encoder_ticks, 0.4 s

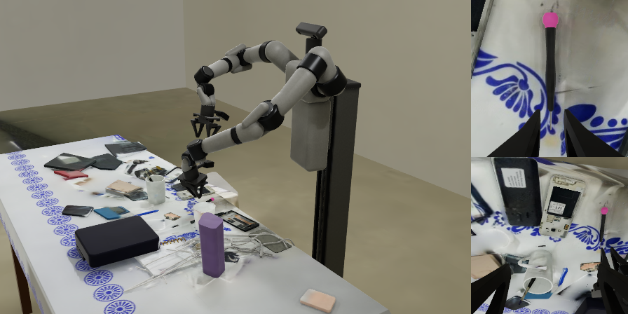R joints -40 74 -40 -128 -64 -66 -46, 360 -201 231, 18 6 -98, -38 93 -1, 74. L joints -48 5 -62 -49 -29 -28 -71, 443 -29 58, -25 -15 -96, -50 87 0, 19. Camera 928 1694 865, -33 -88 -34, -94 35 0
1589,2889,1592,589,1315,1295,1529,74,1506,2102,1339,1492,1723,1727,1243,19

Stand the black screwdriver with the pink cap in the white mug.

1589,2889,1592,589,1315,1295,1529,75,1550,2039,1399,1594,1631,1680,1260,20
